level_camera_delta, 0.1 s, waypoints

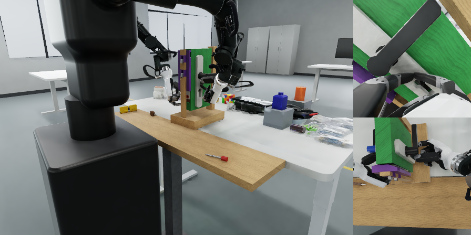R 103 167 1003, -70 1 71, 50 71 50, 0, tips -3 128 199, -4 148 204, -13 120 143, -34 125 145, -52 130 146. L 40 250 1062, 83 55 -6, -50 71 -50, 17, tips 11 117 205, 12 155 209, 20 120 144, 41 126 145, 59 131 145. Camera 348, 0 30 95, 100 1 0

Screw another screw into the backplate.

R500500499500500500500t500498501i500499499 L503500497500500500483t500500500i500500500m500500500
